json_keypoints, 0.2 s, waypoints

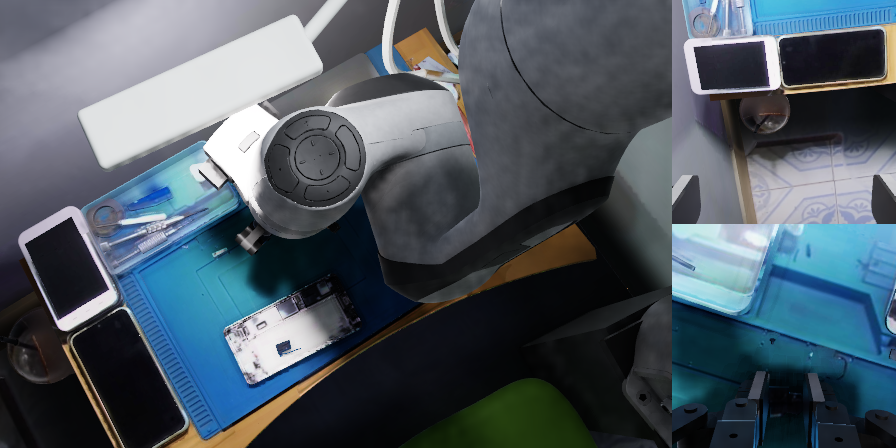R 348 31 28, 17 8 -98, 36 -93 -1, 18. L 328 308 314, -1 2 -100, -100 2 1, 85. Camera 142 64 859, 19 -10 -98, -45 -89 0
{"right": {"points": [327.4, 21.6, 146.2, 341.3, 48.8, 28.6, 355.2, 13.2, 28.3]}, "left": {"points": [329.8, 305.1, 433.5, 275.9, 308.5, 314.2, 380.8, 306.7, 312.9]}}

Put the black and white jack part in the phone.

{"right": {"points": [309.6, 22.5, 174.1, 327.5, 39.8, 56.3, 334.3, 21.0, 56.2]}}
